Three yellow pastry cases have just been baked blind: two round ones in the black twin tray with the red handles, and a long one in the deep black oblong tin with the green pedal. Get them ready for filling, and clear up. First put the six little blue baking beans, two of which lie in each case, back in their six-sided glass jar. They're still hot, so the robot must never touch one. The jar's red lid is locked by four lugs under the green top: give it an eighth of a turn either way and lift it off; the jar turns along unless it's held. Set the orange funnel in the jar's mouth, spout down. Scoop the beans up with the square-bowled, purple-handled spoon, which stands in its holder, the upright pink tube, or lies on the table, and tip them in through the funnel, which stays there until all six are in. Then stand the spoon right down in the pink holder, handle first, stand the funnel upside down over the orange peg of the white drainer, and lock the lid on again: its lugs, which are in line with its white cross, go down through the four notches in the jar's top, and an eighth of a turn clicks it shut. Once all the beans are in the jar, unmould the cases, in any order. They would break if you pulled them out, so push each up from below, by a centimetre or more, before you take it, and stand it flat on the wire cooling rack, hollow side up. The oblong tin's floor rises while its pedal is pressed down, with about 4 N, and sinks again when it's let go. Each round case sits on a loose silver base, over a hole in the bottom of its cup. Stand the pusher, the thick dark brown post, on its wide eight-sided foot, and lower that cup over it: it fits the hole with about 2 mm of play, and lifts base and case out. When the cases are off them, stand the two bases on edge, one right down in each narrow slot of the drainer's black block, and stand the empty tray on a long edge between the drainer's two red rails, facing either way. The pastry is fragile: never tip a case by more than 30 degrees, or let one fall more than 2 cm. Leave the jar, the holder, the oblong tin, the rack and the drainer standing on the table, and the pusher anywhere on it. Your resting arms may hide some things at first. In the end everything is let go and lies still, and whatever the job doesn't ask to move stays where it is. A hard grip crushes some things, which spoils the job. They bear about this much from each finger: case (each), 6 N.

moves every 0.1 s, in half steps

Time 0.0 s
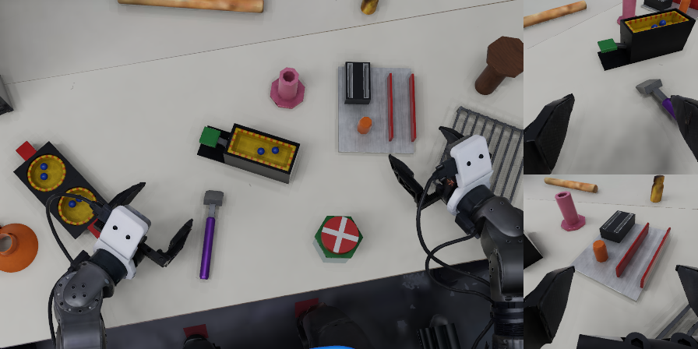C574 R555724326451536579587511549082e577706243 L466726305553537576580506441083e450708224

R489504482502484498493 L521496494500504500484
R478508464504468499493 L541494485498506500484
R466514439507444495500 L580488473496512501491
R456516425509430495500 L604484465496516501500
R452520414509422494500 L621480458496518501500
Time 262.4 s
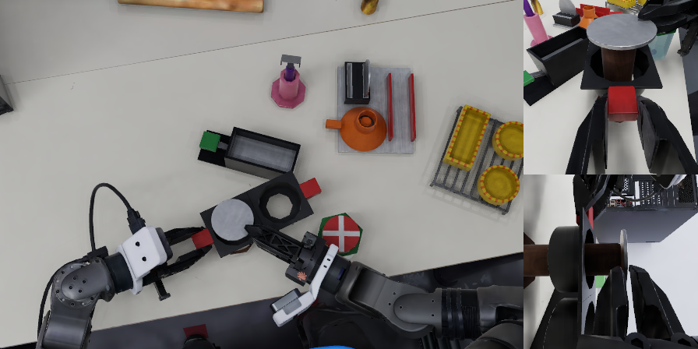C574 R495711294412500548501400501003e578698262 L481722292585533540542502409022e438697228

R504454521499508506498
R509442540498516512498
R521434577495528517498
R531430603490536523498
R542434621487544528498
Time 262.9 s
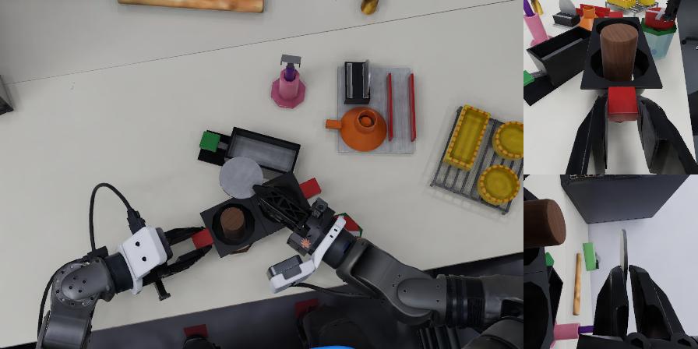C574 R498699307422494562512401505003e578697264 L481722292585533540542502409022e438697228

R549440624484548532498
R561452628484554534498
R571460630484556534498
R579470628479560537498
R588476625479562539498
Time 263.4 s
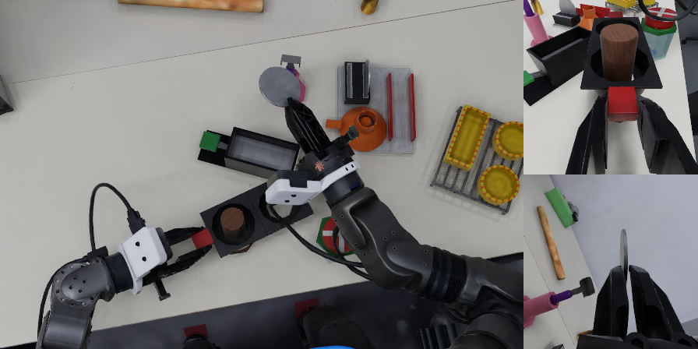C574 R511692333453489588539408509003e570701268 L481722292585533540542502409022e438697228

R592488612474564542498
R596498602472564542498
R593512585468562543498
R591520573466560543498
R576538552462556544498
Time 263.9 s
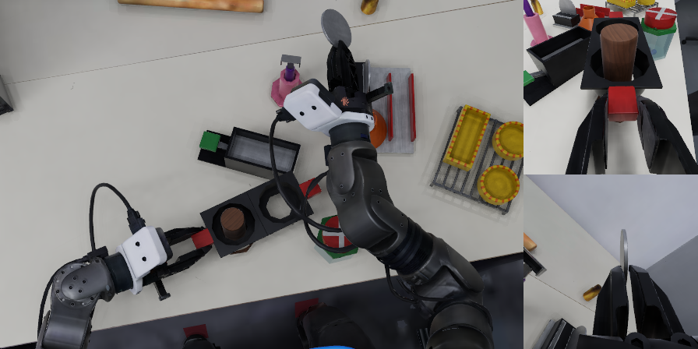C574 R528694351497504600569428505003e556703273 L481722292585533540542502409022e438697228

R564550538458554543498
R547566520454550545498
R539574511452546544498
R515592497450538544498
R500604486448534542498
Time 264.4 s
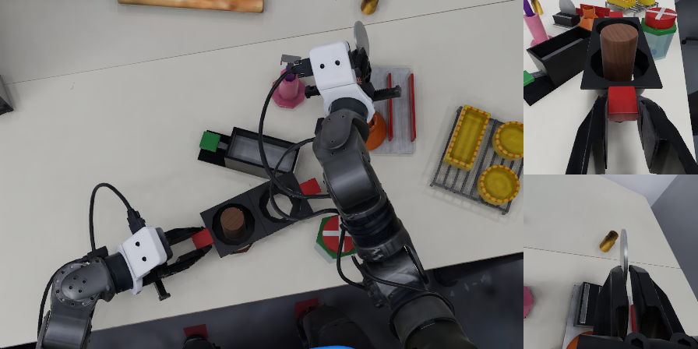C574 R535710354523542588590456498003e540701277 L481722292585533540542502409022e438697228

R487594481455524535498
R483576483465516526498
R485540491483508515498
R486512498495502507498
R487490506
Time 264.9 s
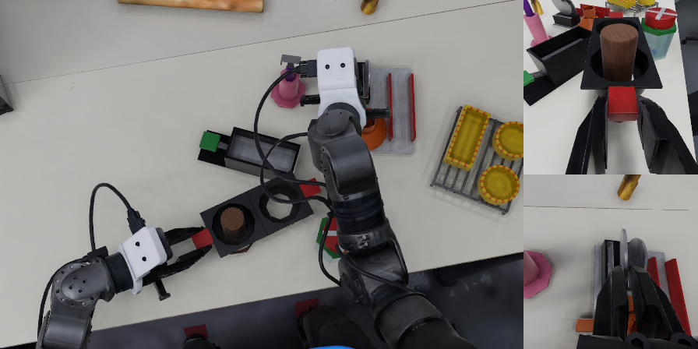C574 R535724350525563574595470494003e535699277 L481722292585533540542502409022e438697228

R485486505504496499498
R483486505504494499498
R483486507504494499498
R487488506504496499498
R491492505
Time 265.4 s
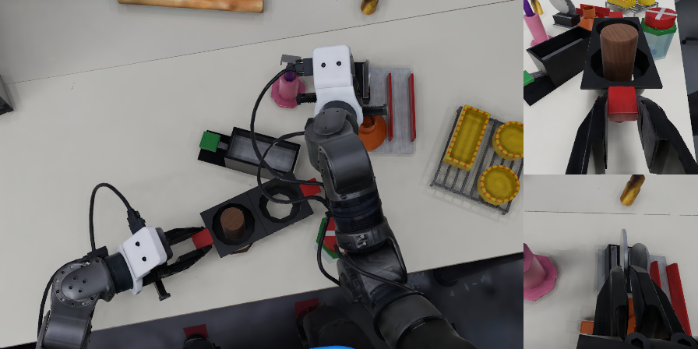C574 R534723350524562575595470495003e534699277 L481722292585533540542502409022e438697228

R496496501
hold
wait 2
R500504500
R500512500
R500516500
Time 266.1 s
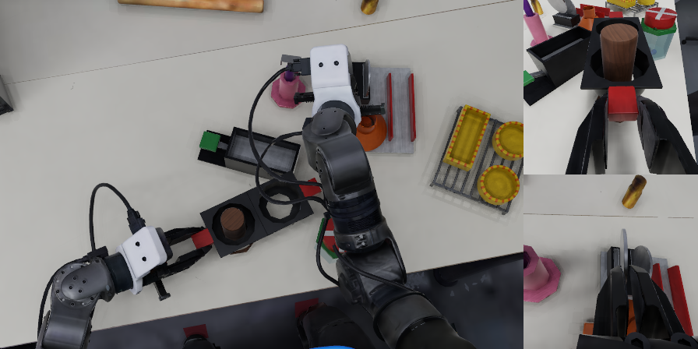C574 R533723351523561576595470495003e534699277 L481722292585533540542502409022e438697228

R500520498
R498518498500500502498
R496514497499500506498
R502510498499500516498
R509510497500500524498
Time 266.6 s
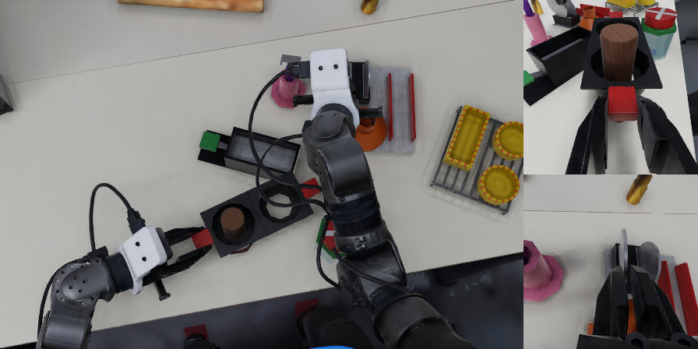C574 R533725351521562576596474495003e534700276 L481722292585533540542502409022e438697228

R514510498500500533498
R516508499500500533498
R514510498501500531498
R513514498499500528498
R513514498500500524498
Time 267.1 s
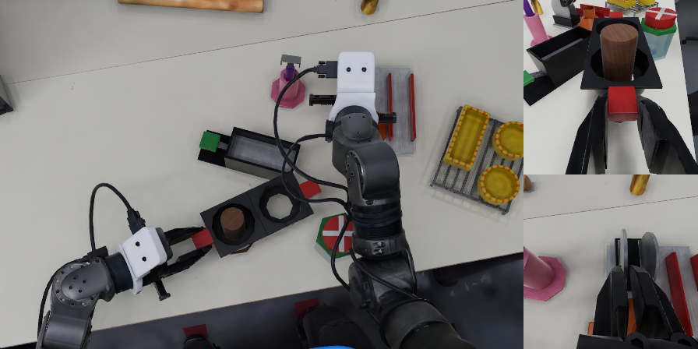C574 R535727350507565576600495495003e538703275 L481722292585533540542502409022e438697228

R510508502502500514498
R508504501501500506498
R506502499
R506504499
R504504499
R505504497
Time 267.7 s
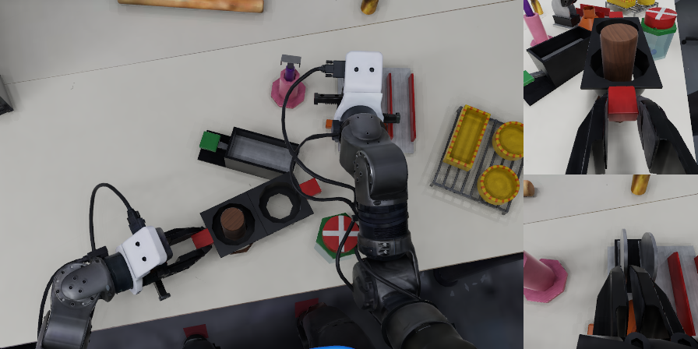C574 R535728351504564577600499495003e539703275 L481722292585533540542502409022e438697228

R505504497
R504502499
hold
hold
hold
hold
